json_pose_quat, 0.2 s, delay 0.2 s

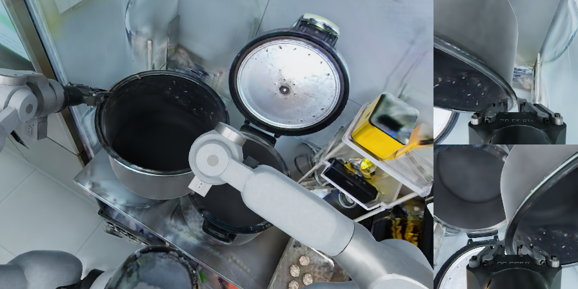R 422 -54 526, 60 -6 -80, 24 96 11, 18. L 481 294 522, 73 -28 -62, 22 96 -17, 18. Camera -1 -4 1196, 53 -5 -85, 22 -96 19
{"right": {"position": [0.422, -0.054, 0.526], "rotation": [0.319, 0.133, 0.938, 0.016], "gripper": 0.018}, "left": {"position": [0.481, 0.294, 0.522], "rotation": [0.415, 0.065, 0.899, -0.124], "gripper": 0.018}}

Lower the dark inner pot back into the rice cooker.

{"right": {"position": [0.435, -0.159, 0.532], "rotation": [0.339, 0.174, 0.924, 0.026], "gripper": 0.000}, "left": {"position": [0.521, 0.184, 0.538], "rotation": [0.428, 0.110, 0.889, -0.119], "gripper": 0.000}}
